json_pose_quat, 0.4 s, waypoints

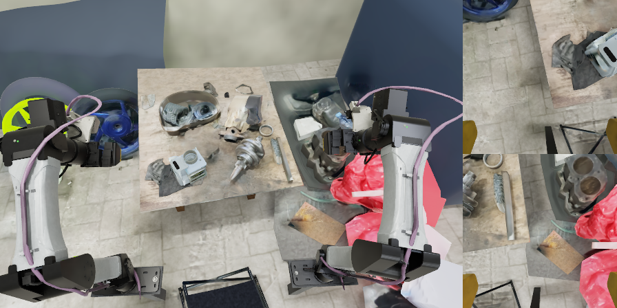R 285 -354 313, 50 1 -87, 0 -100 -1, 94. L 275 349 309, 48 -2 -88, -3 -100 0, 94. Camera -130 0 903, 56 -3 -83, -4 -100 1
{"right": {"position": [0.285, -0.354, 0.313], "rotation": [0.004, -0.966, 0.001, -0.259], "gripper": 0.094}, "left": {"position": [0.275, 0.349, 0.309], "rotation": [0.006, 0.969, -0.015, 0.248], "gripper": 0.094}}

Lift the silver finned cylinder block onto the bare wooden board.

{"left": {"position": [0.284, 0.318, 0.289]}}
